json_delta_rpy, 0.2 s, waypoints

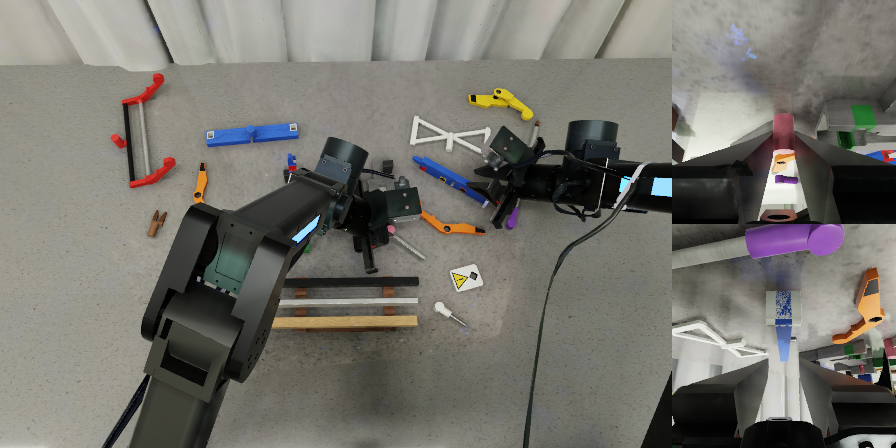R 493 -237 52, 46 59 -66, -78 63 1, 27. L 426 -76 23, 3 -59 -81, 100 2 2, 15. Camera 148 36 761, 37 -4 -93, -9 -100 0

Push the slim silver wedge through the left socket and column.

{"right": {"position": {"x": -0.4, "y": 0.1, "z": -0.1}, "grip": 0.31}, "left": {"position": {"x": 0.8, "y": 2.8, "z": 7.6}, "rotation": {"roll": 0.1, "pitch": -0.4, "yaw": 0.5}, "grip": 0.00}}
